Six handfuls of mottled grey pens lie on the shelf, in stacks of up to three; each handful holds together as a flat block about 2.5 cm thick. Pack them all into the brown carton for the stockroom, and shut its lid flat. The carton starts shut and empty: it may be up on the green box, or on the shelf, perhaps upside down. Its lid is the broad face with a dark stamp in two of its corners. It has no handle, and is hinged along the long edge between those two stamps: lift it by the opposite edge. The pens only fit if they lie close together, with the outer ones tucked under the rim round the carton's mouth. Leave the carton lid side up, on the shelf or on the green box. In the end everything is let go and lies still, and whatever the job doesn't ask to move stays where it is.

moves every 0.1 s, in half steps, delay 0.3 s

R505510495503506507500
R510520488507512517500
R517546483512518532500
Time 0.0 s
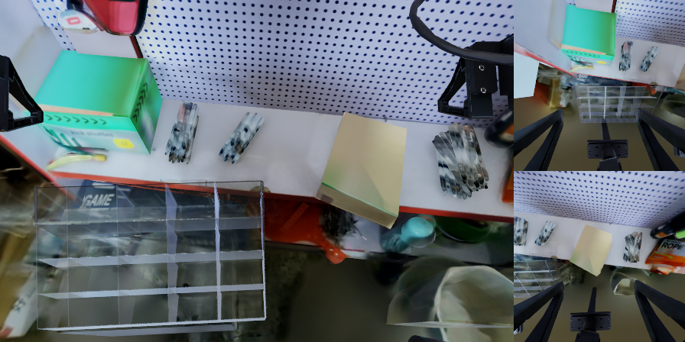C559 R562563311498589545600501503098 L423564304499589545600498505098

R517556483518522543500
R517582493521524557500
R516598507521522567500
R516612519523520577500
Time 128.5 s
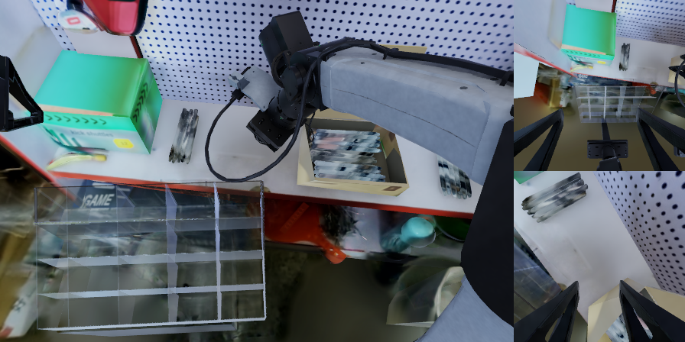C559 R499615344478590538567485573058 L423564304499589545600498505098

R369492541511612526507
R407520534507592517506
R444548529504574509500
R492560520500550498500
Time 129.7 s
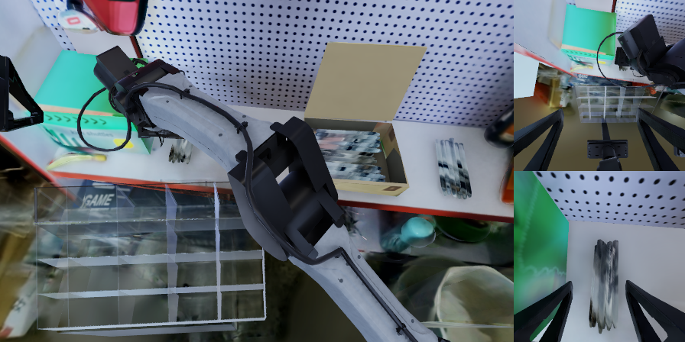C559 R453628356497585553600504500074 L423564304499589545600498505098

R511484506505504495500
R507492503
R504498499
hold
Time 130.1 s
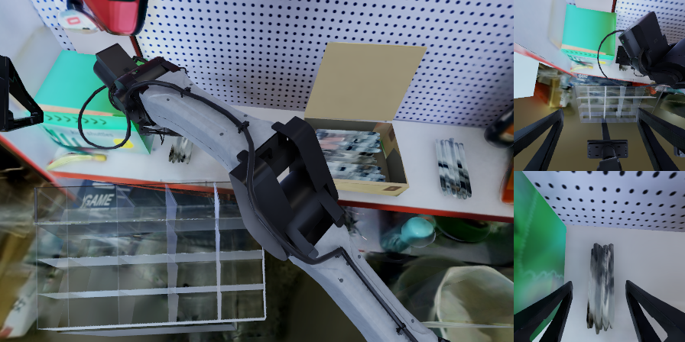C559 R455626357500583555600502498074 L423564304499589545600498505098

hold
R496498499
R496498499
hold
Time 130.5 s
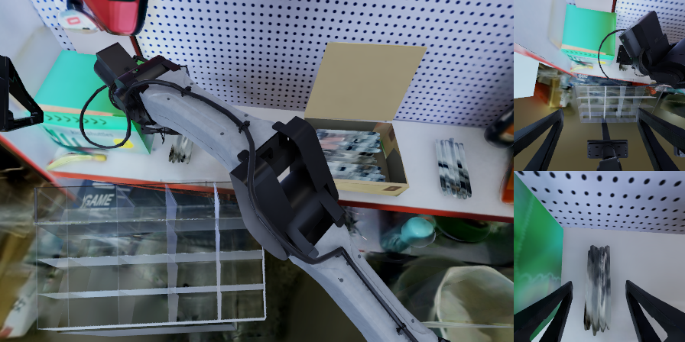C559 R456625357502583556600500497074 L423564304499589545600498505098

hold
hold
hold
R500520498
R502540498498496500500
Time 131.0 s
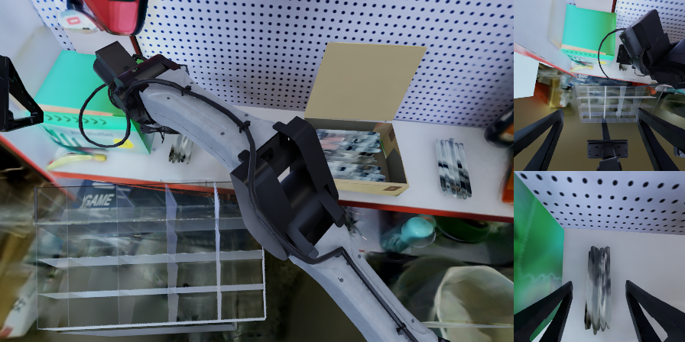C559 R456625357501583556600501497074 L423564304499589545600498505098

R502558498
R500556498500494502500
R491530506506494509500
R487516508508492511500
R489500508506494509500
R493498503501494506500
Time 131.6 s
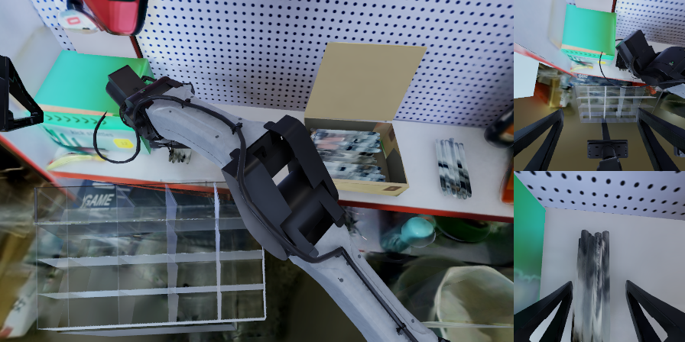C559 R458637356504584554600497497074 L423564304499589545600498505098

R496498501498494502494
R496498501498494502494
R498498500498496502493
hold
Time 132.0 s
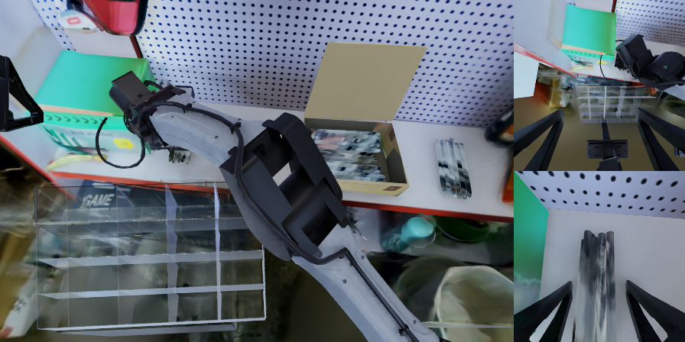C559 R457638357501583556600500498073 L423564304499589545600498505098

hold
hold
hold
R501498496
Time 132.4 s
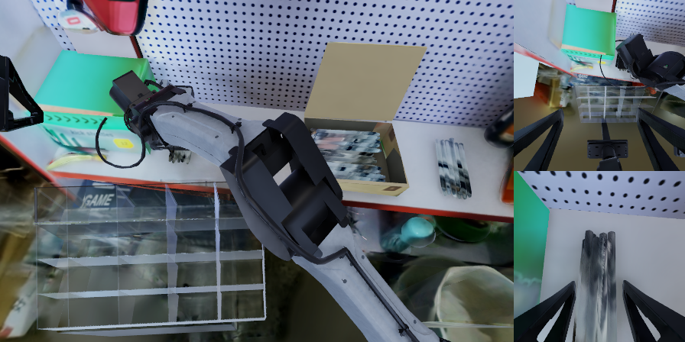C559 R456638357500583556600500499066 L423564304499589545600498505098

R501498496498498500494
R501498496498498500494
R501498496500500498488
R502498498500500498488
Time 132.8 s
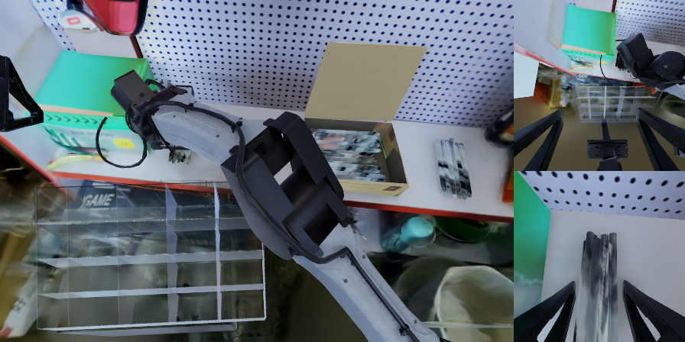C559 R456638357499583556600501500064 L423564304499589545600498505098

R502498500500500500488
R502498500500500500488
R500498500500500500488
R500498500500502500488
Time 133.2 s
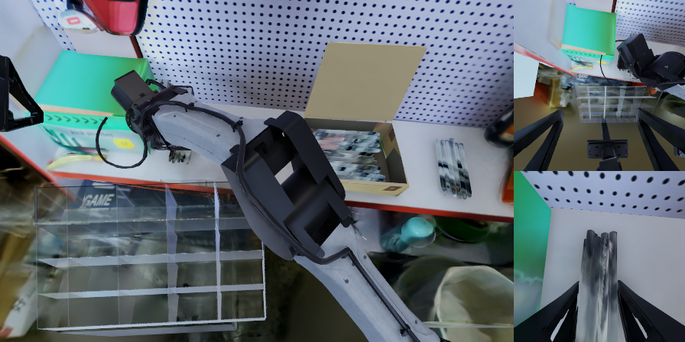C559 R456638357499583556600501500049 L423564304499589545600498505098

R502498500500502500488
R500498500500502500494
R500498500502502500494
R502498502502500500494
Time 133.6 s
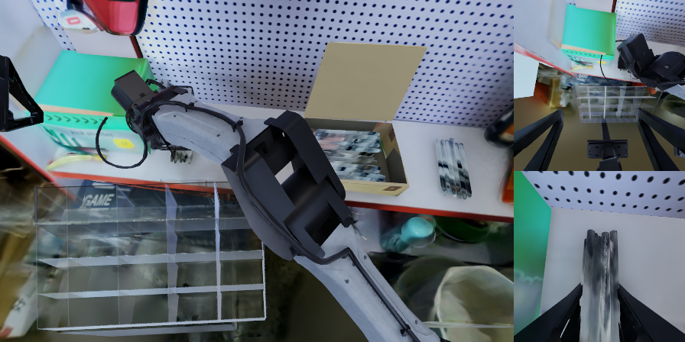C559 R456638357498583555600501501039 L423564304499589545600498505098

R500498502502500500504
R502498500
hold
R504468497
R507438493
R510386488
